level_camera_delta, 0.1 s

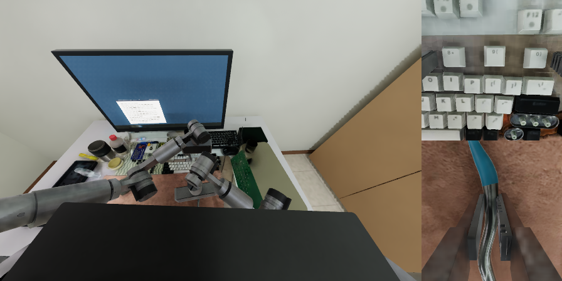R -57 633 175, -4 99 13, 98 1 18, 10. L -71 642 412, -1 99 11, 100 0 6, 92. Base. Head 0 50. Camera 666, 1 75 66, 100 -1 0

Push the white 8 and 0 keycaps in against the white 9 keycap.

R499508500500500500490 L501506500500500500501 B500500500
